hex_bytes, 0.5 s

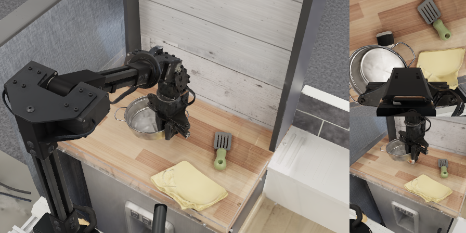R -12 667 558, -1 100 2, 68 2 -74, 6. Camera 753, 0 75 66, 100 0 0

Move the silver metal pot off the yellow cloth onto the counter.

8414A984F84181374CFFF
